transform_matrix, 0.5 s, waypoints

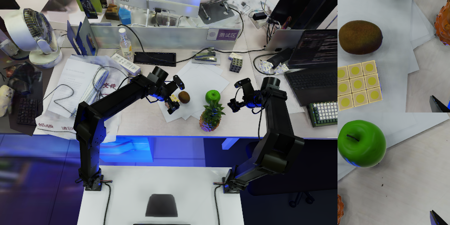R 361 -344 122, 45 32 -83, 43 -90 -11, 87. L 365 -38 116, 19 -53 -83, -88 -46 9, 87. Camera -111 -12 911, 46 -1 -89, 1 -100 2
right matrix: 0.783 0.429 0.449 0.361 0.309 -0.896 0.318 -0.344 0.539 -0.111 -0.835 0.122; gripper: 0.087
left matrix: 0.425 -0.884 0.193 0.365 -0.714 -0.458 -0.529 -0.038 0.557 0.087 -0.826 0.116; gripper: 0.087

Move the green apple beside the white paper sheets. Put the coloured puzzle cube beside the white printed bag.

right matrix: 0.957 0.139 0.255 0.410 0.133 -0.990 0.042 -0.272 0.258 -0.006 -0.966 0.123; gripper: 0.088
left matrix: 0.613 -0.755 0.231 0.378 -0.702 -0.655 -0.278 -0.002 0.362 0.008 -0.932 0.110; gripper: 0.088
